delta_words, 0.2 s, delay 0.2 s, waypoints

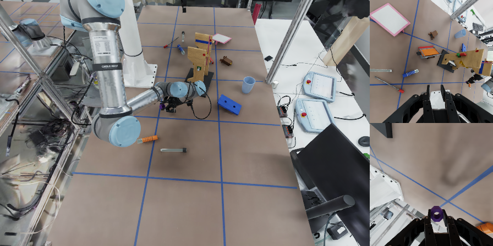R -138 927 783, -72 68 15, 23 43 -87, 34. L -3 662 1467, 6 89 -45, 12 -45 -88, 33. Camera 1008, 0 82 58, 100 0 0

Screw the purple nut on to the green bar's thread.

R left 21 up 86 away 101 tipaway 21 cw 17 tipleft 17 close 34 L right 0 tipaway 0 close 1
